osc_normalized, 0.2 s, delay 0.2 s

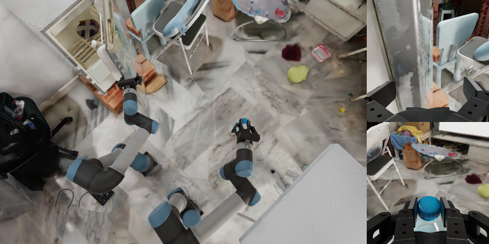R 581 -53 851, 77 49 -42, 54 -84 0, 28. L 340 654 753, 51 78 -37, 84 -54 2, 85. Camera 162 -10 1843, 18 18 -97, 71 -70 0

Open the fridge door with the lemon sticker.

[0.036, 0.288, -0.197, -0.001, 0.000, 0.177, 1.00, 0.279, -0.101, 0.000, 0.001, 0.000, 0.097, -1.00]
